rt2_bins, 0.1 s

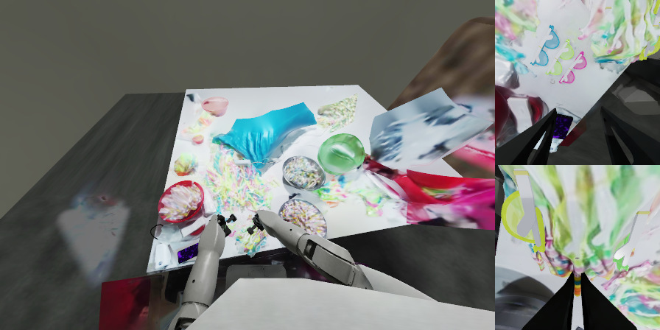R 414 -20 79, 0 0 -100, 77 63 0, 9. L 356 222 187, 0 0 -100, -77 -64 0, 62. Base. Camera 159 59 1157, 60 1 -80, 0 -100 -1

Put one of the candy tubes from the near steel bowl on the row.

0 128 128 128 128 128 128 152 128 128 128 128 128 128 75 128 128 128
